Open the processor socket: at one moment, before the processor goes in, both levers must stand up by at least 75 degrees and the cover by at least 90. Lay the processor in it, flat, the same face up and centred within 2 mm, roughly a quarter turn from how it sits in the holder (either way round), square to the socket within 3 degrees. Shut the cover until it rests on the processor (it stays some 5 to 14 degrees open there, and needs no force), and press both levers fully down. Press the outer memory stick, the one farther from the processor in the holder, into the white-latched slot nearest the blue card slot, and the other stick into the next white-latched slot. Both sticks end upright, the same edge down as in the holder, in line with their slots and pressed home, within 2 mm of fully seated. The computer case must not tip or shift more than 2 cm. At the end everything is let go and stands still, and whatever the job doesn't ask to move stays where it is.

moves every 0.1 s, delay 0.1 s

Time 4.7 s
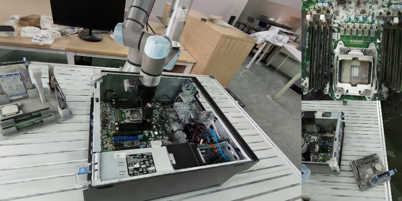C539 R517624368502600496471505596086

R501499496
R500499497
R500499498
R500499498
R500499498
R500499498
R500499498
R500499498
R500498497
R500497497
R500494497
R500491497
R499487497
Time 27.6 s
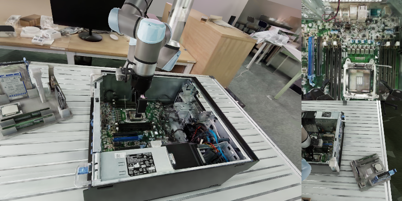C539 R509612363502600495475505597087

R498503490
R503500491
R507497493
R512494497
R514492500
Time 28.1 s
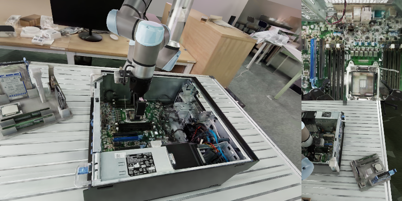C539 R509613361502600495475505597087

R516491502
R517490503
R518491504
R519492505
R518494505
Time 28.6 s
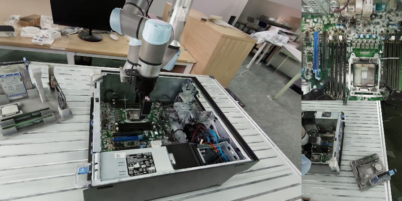C539 R514611361502600495475505597087

R518495505
R517497505
R517499504
R516500504
R514501504
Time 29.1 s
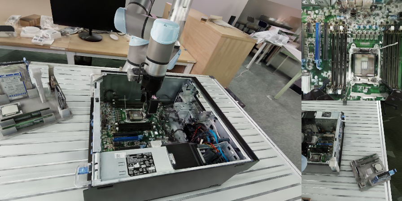C539 R519609363502600495475505597087

R511501503
R508501503
R503497502
R499493502
R495484502
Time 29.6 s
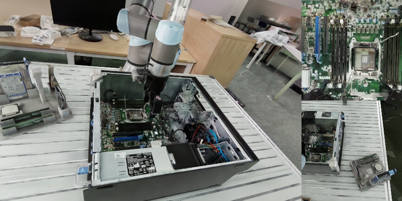C539 R522610363502600495475505597087

R493475502
R493464503
R494457504
R496465504
R497474503
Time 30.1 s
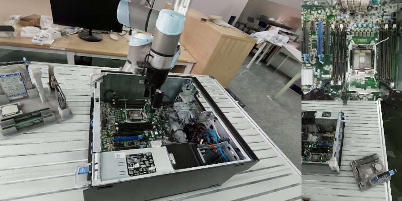C539 R521602364502600495475505597086

R498485502
R499492501
R499495501
R500497500
hold
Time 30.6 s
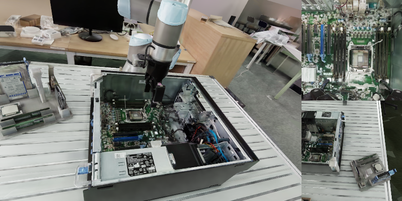C539 R520597365502600495475505597086

hold
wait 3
R498493500500496500500
R495485499500492500500
R481474497501484501495
R466466495501477501495
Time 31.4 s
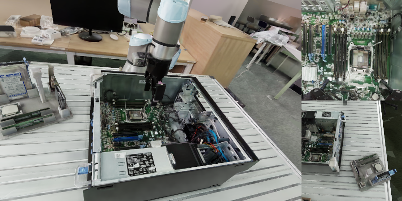C539 R520595365502600495472505596086

R453461493501472501491
R443459492500469501491
R437458492500467501491
R434458491500466501493
R433458491500466501492
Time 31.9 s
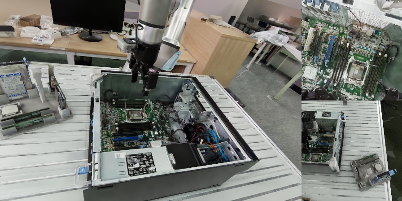C539 R506584362502600496446504584078

R432458491500466501493
R432458491501466501492
R432459491501466501493
R432459491501466501492
R432459491501466501493
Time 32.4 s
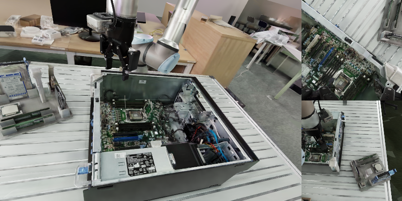C539 R486571359502600497420504560069

R432459491501466501492
R432459491501466501493
R434460491500467501492
R436462491500468501493
R452472494500476500500
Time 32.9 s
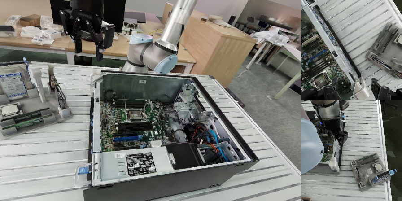C539 R465559356502600498404502528061

R467481496500484500500
R481490498501491500500
R491495499501496500500
R496498500
R498500500
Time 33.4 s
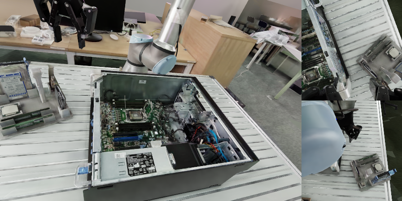C539 R456553354502600499401502512056

hold
hold
R497502499500499500500
R490505497500496500500
R479509493499491500500
R465515488499485501500
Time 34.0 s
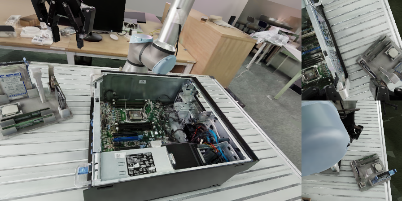C539 R454553354502600499401502510056

R452522485499479501500
R440529482500473501500
R430535482500469501500
R423541483500466501500
R418545486500465501500
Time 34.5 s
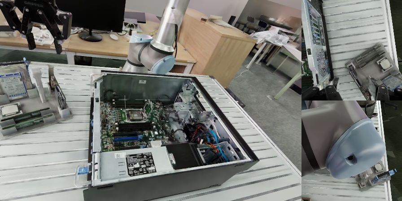C539 R440560349501600499401501487056

R417548489500464501500
R420549492500465501500
R425548495500467501500
R434545498500471501500
R446539500500476501500
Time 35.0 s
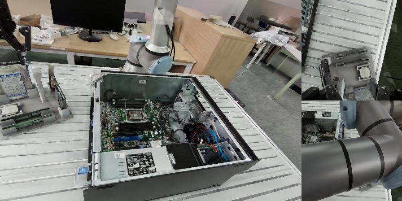C539 R416574346501600500412501453056

R460529501500482501500
R474519501500489501500
R485511500500494500500
R492505500500497500500
R497503500
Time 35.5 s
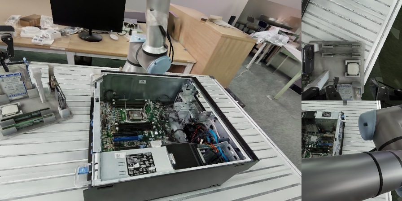C539 R404582346500600500422500438056

hold
hold
hold
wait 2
R499511500
R494536501
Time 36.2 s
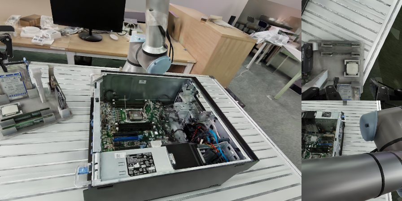C539 R403583346500600500422500437056

R491569503
R490597506
R493608510
R497596511
R500568509
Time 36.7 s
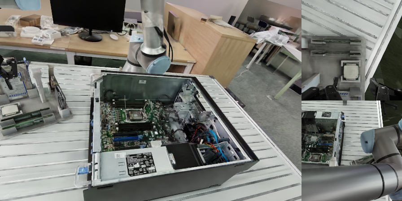C539 R401603347500600500422500437056

R501542506
R501522503
R501511502
R500505501
R500502500
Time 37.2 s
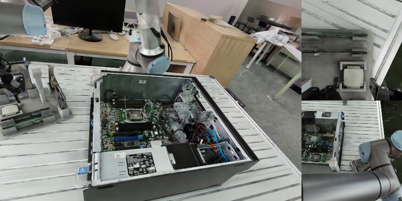C539 R401617348500600500422500437056

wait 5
R500502500
R500504500
R500507500
R500508500
R501509501
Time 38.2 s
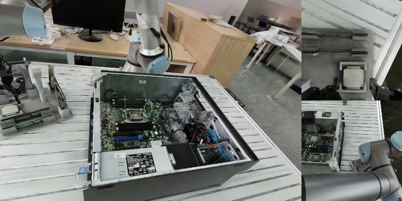C539 R401618348500600500422500437056

R501508501
R501508501
R501508501
R500507501
R500507500
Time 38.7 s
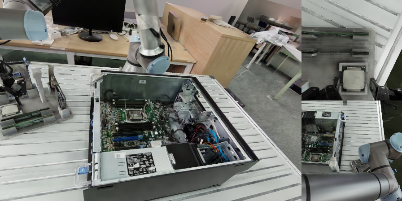C539 R401620349500600500422500437056

R500506500
R500506501
R501505501
R501504501
R501504501
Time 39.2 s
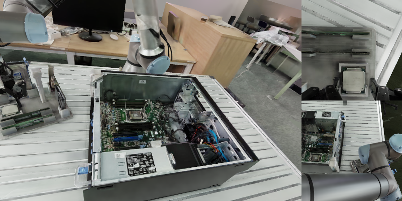C539 R401622348500600500422500437056

R501504501
R500505501
R500505500
R500505500
R500505500
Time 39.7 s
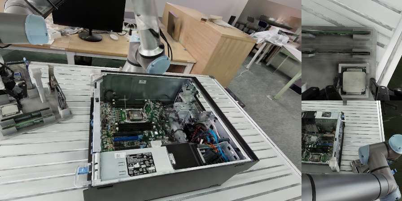C539 R401623349500600500422500437056

R501505501
R501504501
R501503501
R501502501500500500460
R500501501500500500460
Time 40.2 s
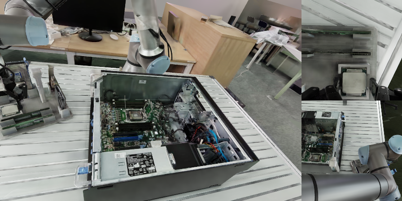C539 R401624349500600500422500437056

R500501500500500500460
hold
R500500500500500500460
R500500500500500500460
R500500500500500500460
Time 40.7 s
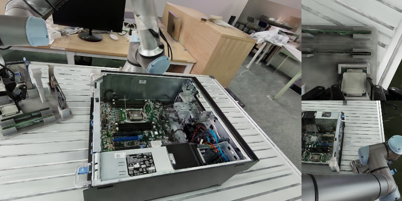C539 R401624349500600500422500437044

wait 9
R500499500
R500497500
R500496500
R500494500
R500492500
R499488500
R499484499
R498481499
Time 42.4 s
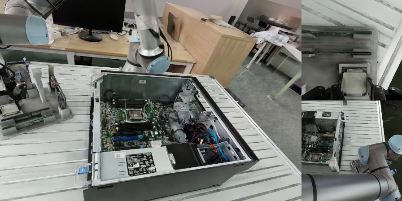C539 R401623349500600500422500437044

R498478499
R498481499
R499486499
R499490499
R499493499
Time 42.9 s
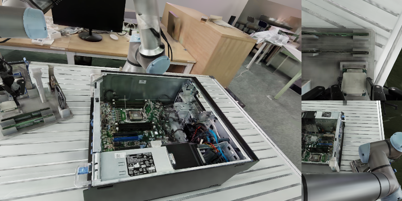C539 R401619349500600500422500437044

R499495499
R499496499
R499497499
R499498499
hold
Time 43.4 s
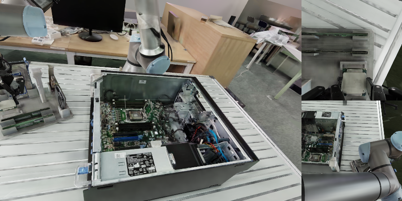C539 R401617349500600500422500437044

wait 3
R501492500
R501483500
R500462501
R500444501
R501432501500506500490
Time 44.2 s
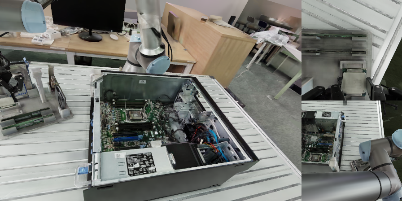C539 R401613348500600500422500437044

R502425501500511500490
R509427502500519500490
R516431503500525500490
R529438504500529500490
R539444506500531500490
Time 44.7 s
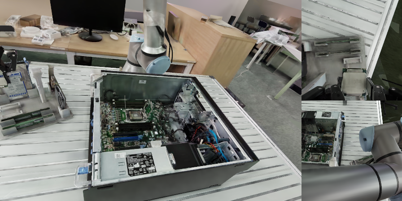C539 R403592349500600500414500448044

R549450508500533500490
R556455509500533500490
R561459510500534500490
R563461510500534500490
R564461510500534499490
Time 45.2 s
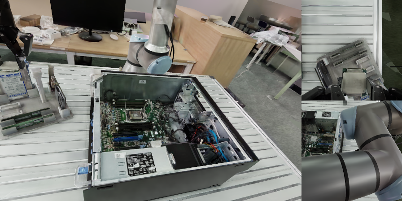C539 R417576351500600500402500480044

R565462511501534499490
R565462511501534499490
R566462511500534499490
R565462511500534500490
R565462511500534500490
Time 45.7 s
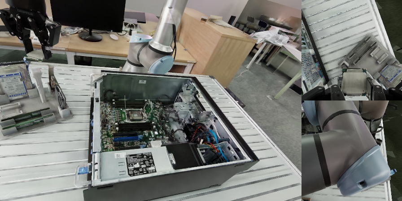C539 R436564354500600500401500516044

R565462511500534500490
R565462511500534500490
R566462511500534500490
R565461511500534500490
R565460510500534500490
